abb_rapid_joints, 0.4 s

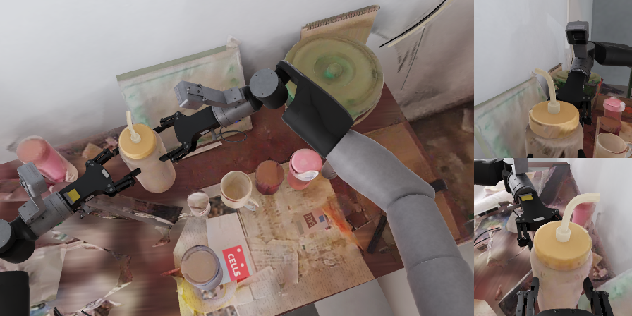R joints 62 20 -55 -57 34 16 63, 545 73 205, 4 91 -41, 100 -5 -1, 60. L joints -35 50 36 -74 -51 1 -60, 530 161 202, 36 -92 -15, -93 -37 1, 60. Camera 179 38 933, 35 -13 -93, -35 -94 0
T_ROB_R: MoveAbsJ [62.2,19.7,-55.1,-56.9,34.3,15.5,62.8], vmax, fine, tool0;
T_ROB_R: g_MoveTo 60.0;
T_ROB_L: MoveAbsJ [-34.6,49.9,36.4,-74.3,-51.3,0.8,-59.9], vmax, fine, tool0;
T_ROB_L: g_MoveTo 60.0;

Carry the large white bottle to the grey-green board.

T_ROB_R: MoveAbsJ [61.3,21.5,-54.9,-56.7,34.5,12.9,64.4], vmax, fine, tool0;
T_ROB_R: g_MoveTo 56.7;
T_ROB_L: MoveAbsJ [-34.1,47.7,37.5,-75.5,-50.1,0.0,-57.5], vmax, fine, tool0;
T_ROB_L: g_MoveTo 56.1;
